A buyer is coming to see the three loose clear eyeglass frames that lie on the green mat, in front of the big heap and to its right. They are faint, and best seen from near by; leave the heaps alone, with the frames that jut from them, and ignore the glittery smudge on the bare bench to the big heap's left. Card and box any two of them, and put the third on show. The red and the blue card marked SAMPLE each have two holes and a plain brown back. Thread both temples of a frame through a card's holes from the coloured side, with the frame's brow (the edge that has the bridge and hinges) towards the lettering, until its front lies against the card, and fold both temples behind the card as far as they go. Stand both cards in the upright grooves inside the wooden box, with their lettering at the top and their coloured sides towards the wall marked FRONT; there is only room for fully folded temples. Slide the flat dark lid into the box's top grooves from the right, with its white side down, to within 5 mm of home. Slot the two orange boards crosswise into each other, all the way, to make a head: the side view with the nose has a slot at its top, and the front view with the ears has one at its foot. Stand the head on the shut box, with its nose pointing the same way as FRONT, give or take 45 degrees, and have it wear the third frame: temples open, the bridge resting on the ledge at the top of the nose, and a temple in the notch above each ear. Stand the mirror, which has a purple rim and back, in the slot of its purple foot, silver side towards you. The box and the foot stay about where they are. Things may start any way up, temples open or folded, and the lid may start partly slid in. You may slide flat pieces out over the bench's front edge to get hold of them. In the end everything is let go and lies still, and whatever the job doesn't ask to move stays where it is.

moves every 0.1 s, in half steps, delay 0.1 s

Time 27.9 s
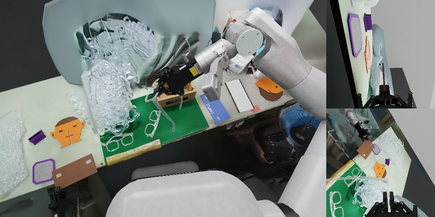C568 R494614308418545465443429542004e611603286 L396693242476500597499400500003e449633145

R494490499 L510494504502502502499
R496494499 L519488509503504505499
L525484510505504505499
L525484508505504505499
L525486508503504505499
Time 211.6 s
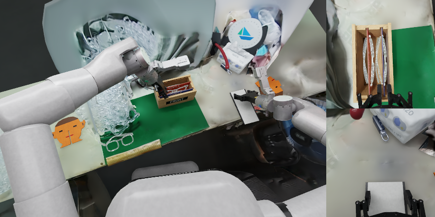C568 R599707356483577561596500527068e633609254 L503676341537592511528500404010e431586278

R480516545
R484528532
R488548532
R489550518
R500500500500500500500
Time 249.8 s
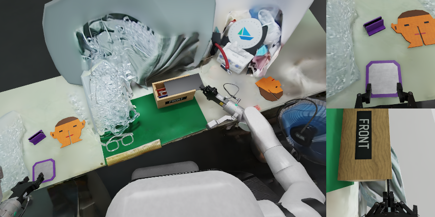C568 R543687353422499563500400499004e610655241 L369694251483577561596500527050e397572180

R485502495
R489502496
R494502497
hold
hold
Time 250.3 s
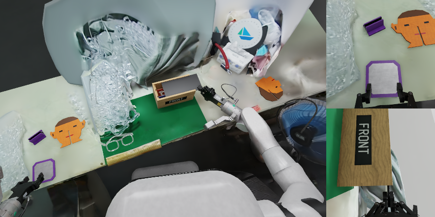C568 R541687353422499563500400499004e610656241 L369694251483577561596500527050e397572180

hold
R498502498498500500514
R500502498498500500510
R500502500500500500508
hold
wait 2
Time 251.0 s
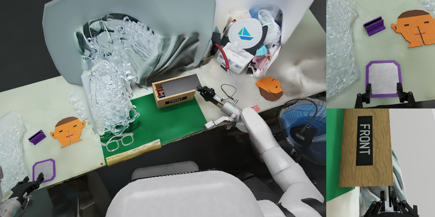C568 R541687352422500563500400500013e610656240 L369694251483577561596500527050e397572180

R517498487
R533500473
R545502500498500498487
R545502532498500498487
R531494554502502498494
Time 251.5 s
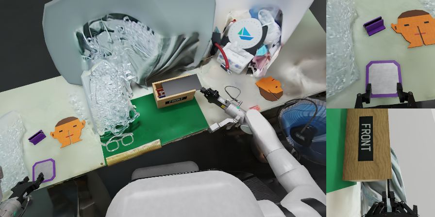C568 R547687352422500562501400501003e611654240 L369694251483577561596500527050e397572180

R516496558
R485496538
R464496520
R453496500
R451496491
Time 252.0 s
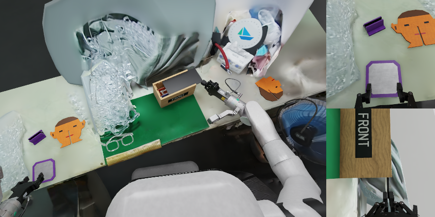C568 R544687360423500563499400500003e608656246 L369694251483577561596500527051e397572180

R460498487
R466498488
R475498492
R477498492
R497498495
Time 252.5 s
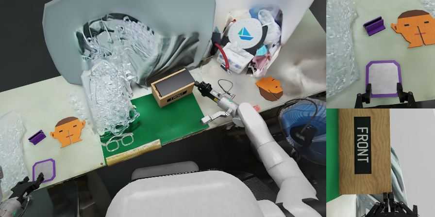C568 R537686358423500563500400499000e608657245 L369694251483577561596500527051e397572180

R516500501
R542478489e539474488
R559452478e558460471
R500500500500500500500
R500500500
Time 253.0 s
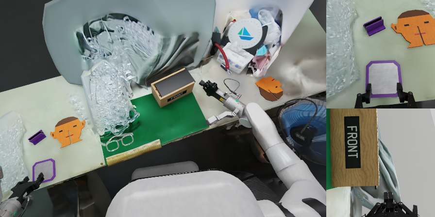C568 R543682357423499563500400499000e612654243 L369694251483577561596500527051e397572180

R499488496
R514484498
R504504499
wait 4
R495510528
R490518555
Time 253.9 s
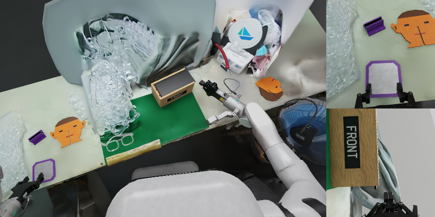C568 R543682357422499563501400500000e610654245 L369694251483577561596500527051e397572180

R485514575
R487502551
R480504533
R474518524
R470514511
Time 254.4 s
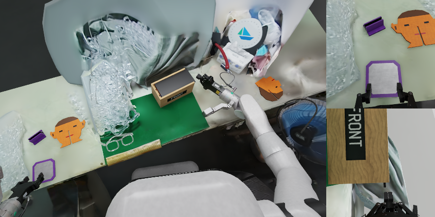C568 R539687368423499563501400500000e604656254 L369694251483577561596500527051e397572180

R472500499
R477496492
R479498490
R498498498
R515496507
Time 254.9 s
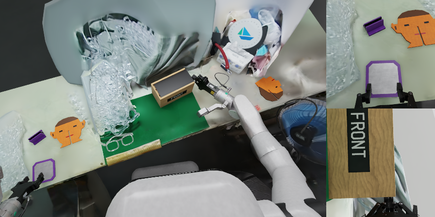C568 R535687367422499563501400500000e603657254 L369694251483577561596500527051e397572180

R539472497
R552448481
R536464482
R514494490
hold
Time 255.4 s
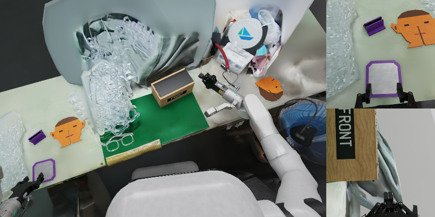C568 R543681365423499563502400500000e607655252 L369694251483577561596500527051e397572180

hold
hold
R482520511
R465540524
R463536526
R473510514
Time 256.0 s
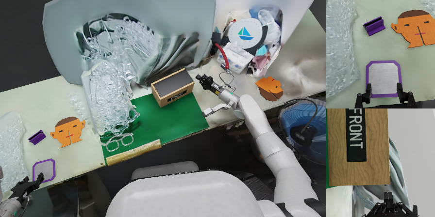C568 R538687368422499563501400500000e604656254 L369694251483577561596500527051e397572180

R480498501
R479498492
R481500491
R483500491
R483500491
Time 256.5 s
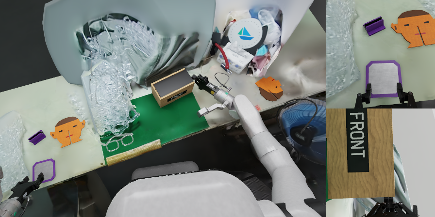C568 R535687367423499563501400500000e602657255 L369694251483577561596500527051e397572180

R502500502
R516500511
R541474499
R558448482
R542464483
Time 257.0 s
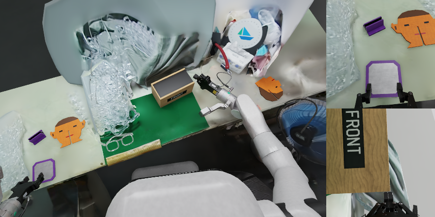C568 R541681367423498563502400500000e604656253 L369694251483577561596500527051e397572180

R514494490
R499504496
hold
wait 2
R505490507485502505500
R507480516472506511500
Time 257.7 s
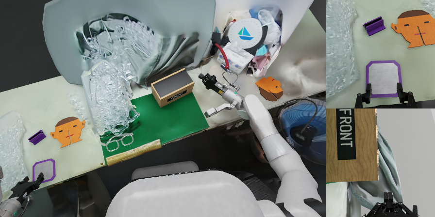C568 R543681366423501564503400505000e608654251 L369694251483577561596500527051e397572180

R509468518467506513500
R509472516465506512500
R511470518467506513500
R509470518467506515500
R509468520467506515500
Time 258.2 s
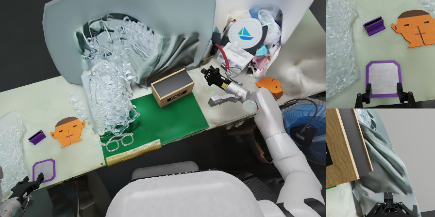C568 R545675370426513566517408536000e610653251 L369694251483577561596500527051e397572180

R509466520467506513500
R509466520467506513500
R507466519467508513500
R504468521467510513500
R501470518467508513500
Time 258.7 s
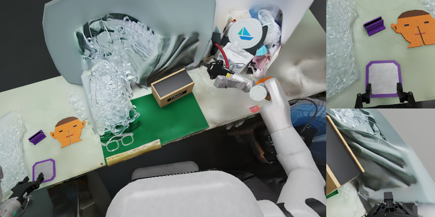C568 R547669374429526565530428562000e611650254 L369694251483577561596500527051e397572180

R499472518467510513500
R497474520468512511500
R491478517470514511500
R485480516470514511500e493488527
R478486512468516509500e491490529
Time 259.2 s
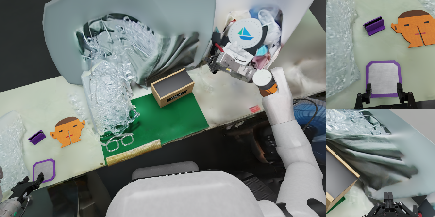C568 R547666378433539563545454576000e609649260 L369694251483577561596500527051e397572180

R478490512469516505500
R470492509471518505500
R466496508471520503500
R458500507471520503500
R456500509471520501500
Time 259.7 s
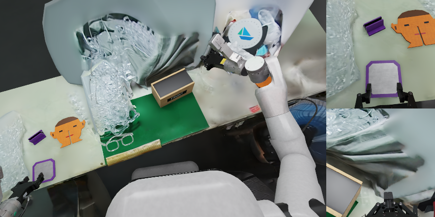C568 R542668380445557561561478576000e604648267 L369694251483577561596500527051e397572180

R452504506472522499500
R452508506472522499500
R447514503474522498500
R445516503474524496500
R441518500476522496500
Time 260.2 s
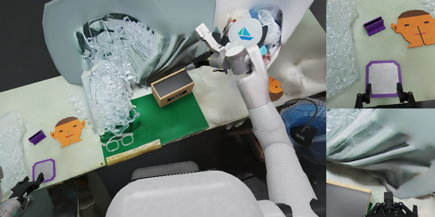C568 R533674380461574554577494564000e593647277 L369694251483577561596500527051e397572180

R445516501481518495500
R465514500481516491500e530410560
R485514504482518487500e521418554
R493516505484518487500e502434545
R495510505488516488500e490454535
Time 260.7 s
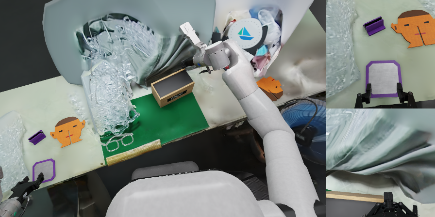C568 R523679379469582547584501555000e589639286 L369694251483577561596500527051e397572180

R493500507495510491500
R485498504496506497500
R478506498494504499500e483486515
R484506501494504497500e483482515
R487500502496504497500
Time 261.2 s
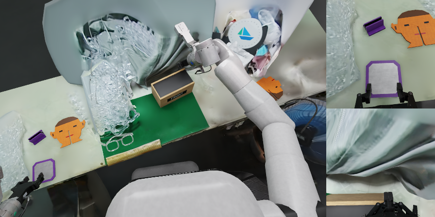C568 R521681380476586544587499549000e587633290 L369694251483577561596500527051e397572180

R491496503
R492496501e499492504
R496498501
R502496502
R502496502
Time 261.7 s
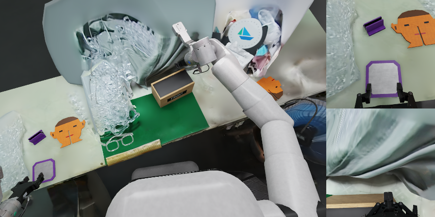C568 R520680380477587544588499548000e585632291 L369694251483577561596500527051e397572180

hold
hold
hold
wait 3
R492520499
R487540496500498502500
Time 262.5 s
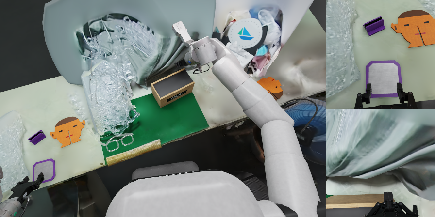C568 R520681380477586545588499547000e585632291 L369694251483577561596500527051e397572180

R489548492e506492503
R497542493e510486504
R511520496
R512504490
R513502482500508500500
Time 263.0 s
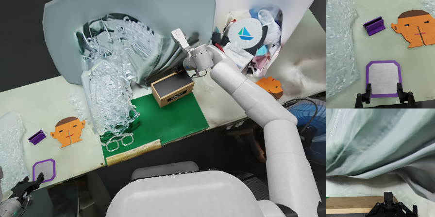C568 R519688379476586544587500548000e588631291 L369694251483577561596500527051e397572180

R518504479498514500500e524498492
R516508476498514502500e525494494
R524504480500514498500
R520502481500514498500
R514506476498512500500
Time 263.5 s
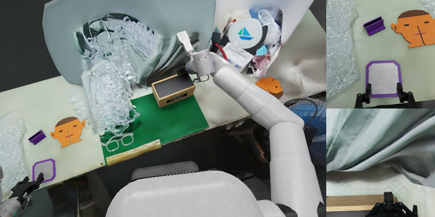C568 R524687374482586547593500536000e592632289 L369694251483577561596500527051e397572180

R514508476498512500500e520498491
R514508476498512500500e519496493
R510494492500506498500
R499480506
R497454506
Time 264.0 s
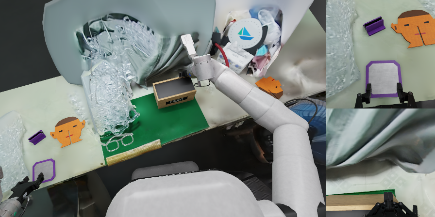C568 R526687371486587548596500529000e595631288 L369694251483577561596500527051e397572180

R496430501
R496448501e508470512
R499478506e507478507
R504496503
hold
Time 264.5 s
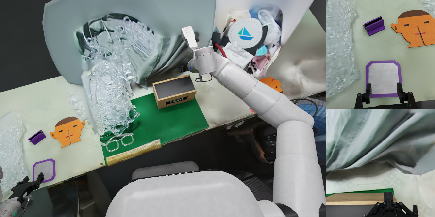C568 R526678372486587548596500529000e595627290 L369694251483577561596500527051e397572180

hold
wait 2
L496504510
L492508521
L491510529
L491510531
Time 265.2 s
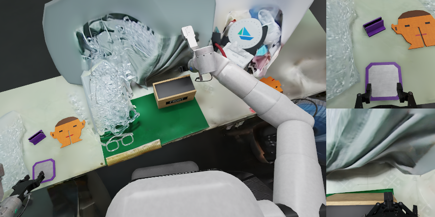C568 R526678372486587548596500529000e596627290 L368695254483578561596500527051e395574181

L491510531
L489508529
L491506527
L491508527502498500500
L491508529
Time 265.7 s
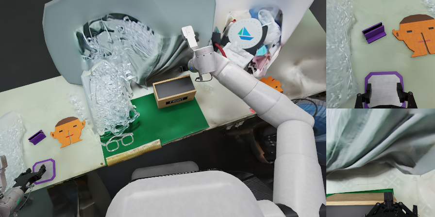C568 R526678372486587548596500529000e596627290 L366698261483577561596500527051e392579183

L491510529
L489508530
L491508531
L491508531
L491508527
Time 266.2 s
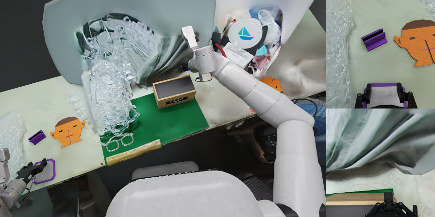C568 R526678372486587548596500529000e596627290 L365700267483577561596499527051e389583186

L492514521
L493522517
L495526515
L494524511
L497520506
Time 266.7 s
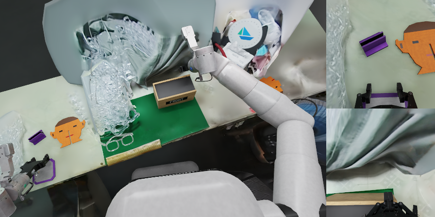C568 R526678372486587548596500529000e596627290 L363705272483577562596499527051e387588189

L498518502
L499514496
L499510492
L503504482
L506502477
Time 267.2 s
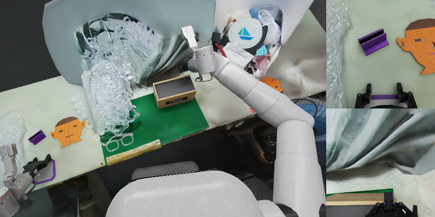C568 R526678372486587548596500529000e596627290 L364708271483577562596499527051e386590190

L507502469
L510502467
L510502465
L507502471
L507502471
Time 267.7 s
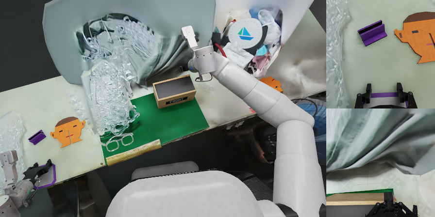C568 R526678372486587548596500529000e596627290 L366708265483577562596499527051e387587189

L509502469
L508502475
L506502479
L506502479
L502492486
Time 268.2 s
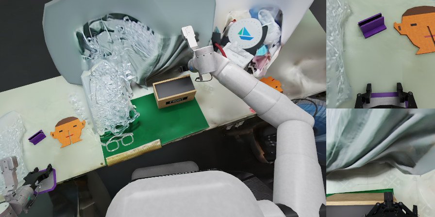C568 R526678372486587548596500529000e596627290 L367708260483576562596499527051e388585188

L500480498
L497480506
L498478498502500502476
L504476489502500500476
L503472482500500500483
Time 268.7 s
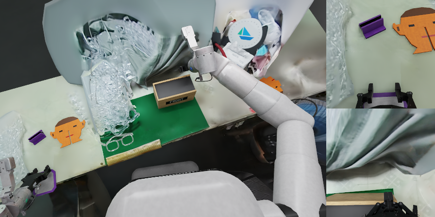C568 R526678372486587548596500529000e596627290 L368703259483577562596500527031e390582186

L503476482e513470498
L504480478e510472502
L507486473
L507488471
L507488471
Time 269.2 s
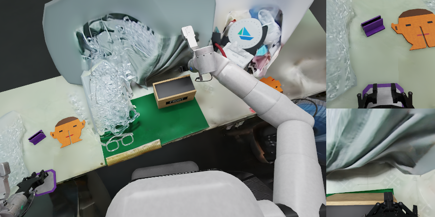C568 R526678372486587548596500529000e596627290 L369699254483577562596500527027e392576185

L507488473
L506490475
L506492479
L505492481
L505492483e504482513
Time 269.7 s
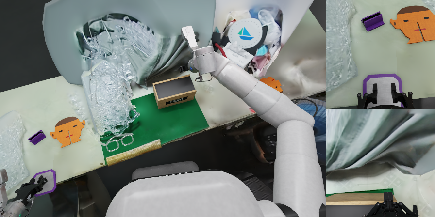C568 R526678372486587548596500529000e596627290 L371697248483577562596500527027e395572184

L505492483e503482517
L505494483
L502494486
L502496488
L502496488
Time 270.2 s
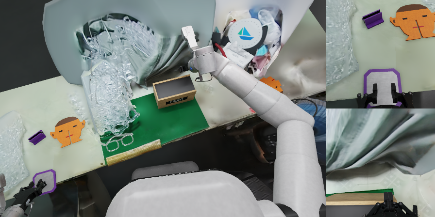C568 R526678372486587548596500529000e596627290 L372695245483577562596500527027e395569186

L502494488
L502494488e499488518
L504496489e498488522
L504498487
L504496490
